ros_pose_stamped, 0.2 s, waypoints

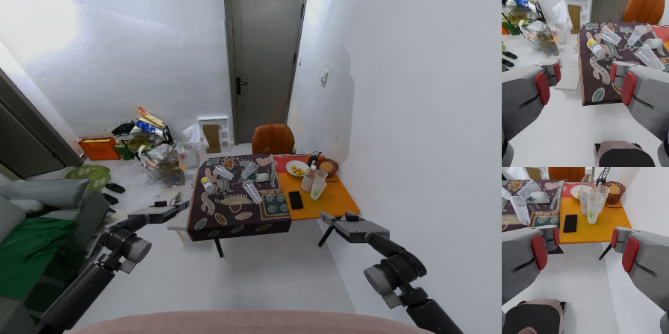R 536 -421 245, 74 -2 -67, -2 -100 1, 106. L 609 394 237, 74 -2 -68, -1 -100 2, 105. Base. Camera 77 -1 1001, 73 0 -68, 0 -100 0
right_pose: {position: {x: 0.5361, y: -0.4213, z: 0.2453}, orientation: {x: 0.913, y: -0.007, z: 0.408, w: 0.007}}
right_gripper: {position: 0.1060}
left_pose: {position: {x: 0.6087, y: 0.3943, z: 0.2372}, orientation: {x: 0.915, y: 0.001, z: 0.402, w: 0.012}}
left_gripper: {position: 0.1050}
base: {forward: 0.0000, left: 0.0000, turn_left: 0.000}

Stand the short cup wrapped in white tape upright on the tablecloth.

right_pose: {position: {x: 0.5358, y: -0.4220, z: 0.2445}, orientation: {x: 0.913, y: -0.007, z: 0.407, w: 0.008}}
left_pose: {position: {x: 0.6085, y: 0.3944, z: 0.2367}, orientation: {x: 0.916, y: 0.000, z: 0.402, w: 0.012}}
base: {forward: 0.0288, left: 0.0087, turn_left: -0.034}
